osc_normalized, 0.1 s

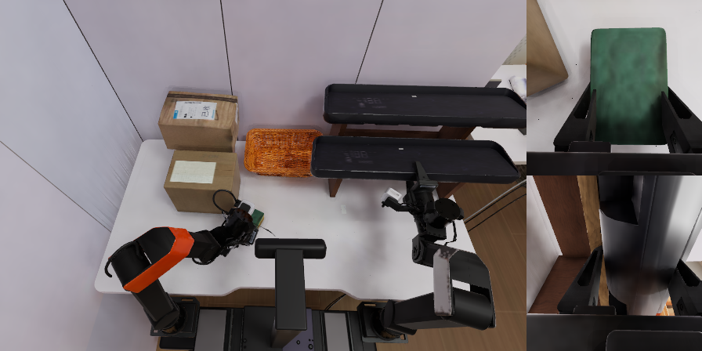R 369 -386 212, 100 -2 1, -1 0 100, 54. L 273 99 26, 63 -31 -72, -45 -90 -1, 51. Camera -111 40 901, 55 2 -84, 2 -100 -1

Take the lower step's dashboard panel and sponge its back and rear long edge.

[0.005, -0.006, 0.008, -0.003, -0.002, -0.003, 0.71, 0.000, 0.000, 0.000, 0.000, 0.000, 0.000, 0.80]
